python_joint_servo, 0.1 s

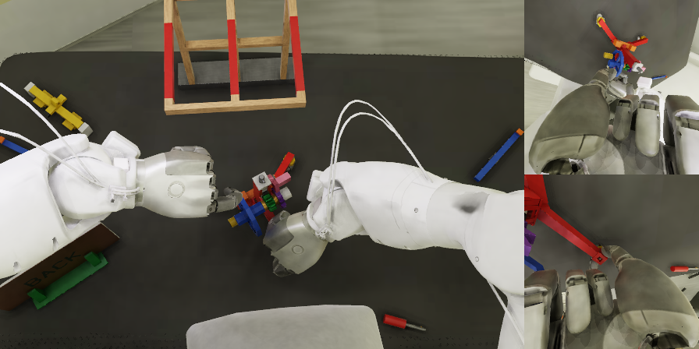R joints 112 -8 -60 88 -139 -42 21, 354 -12 45, 22 13 -97, 51 -86 0, 18, tips -47 -77 195, -44 -102 195, -28 -73 100, -8 -77 94, 10 -85 84. L joints 140 -50 -62 109 -122 -36 23, 404 116 235, 37 -29 -88, 7 -94 34, 33, tips -51 72 195, -49 113 193, -28 77 99, -7 79 94, 11 85 83. Camera 170 35 1015, 32 1 -95, 2 -100 0
right.servo_j([1.958, -0.136, -1.043, 1.539, -2.420, -0.735, 0.361])
right.gripper.move(0.018)
right.move_thumb(-0.047, -0.077, 0.195)
right.move_index(-0.044, -0.102, 0.195)
right.move_middle(-0.028, -0.073, 0.100)
right.move_ring(-0.008, -0.077, 0.094)
right.move_little(0.010, -0.085, 0.084)
left.servo_j([2.442, -0.874, -1.079, 1.908, -2.128, -0.632, 0.395])
left.gripper.move(0.033)
left.move_thumb(-0.051, 0.072, 0.195)
left.move_index(-0.049, 0.113, 0.193)
left.move_middle(-0.028, 0.077, 0.099)
left.move_ring(-0.007, 0.079, 0.094)
left.move_little(0.011, 0.085, 0.083)

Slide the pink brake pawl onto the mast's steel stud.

right.servo_j([1.958, -0.137, -1.043, 1.539, -2.419, -0.735, 0.360])
right.gripper.move(0.000)
right.move_middle(-0.028, -0.073, 0.099)
left.gripper.move(0.036)
left.move_thumb(-0.050, 0.072, 0.195)
